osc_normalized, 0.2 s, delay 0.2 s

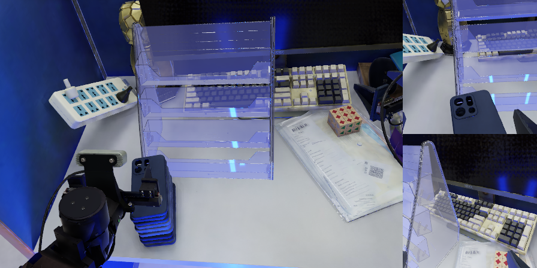R 434 -213 270, 77 60 -21, 57 -80 -19, 88. L 274 249 219, 97 0 -24, -2 -100 -4, 88. Camera -121 2 766, 65 15 -74, 9 -99 -12

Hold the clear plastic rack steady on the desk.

[0.154, 0.091, 0.042, 0.029, -0.005, 0.110, -1.00, 0.016, -0.025, 0.006, 0.002, 0.007, -0.027, -1.00]
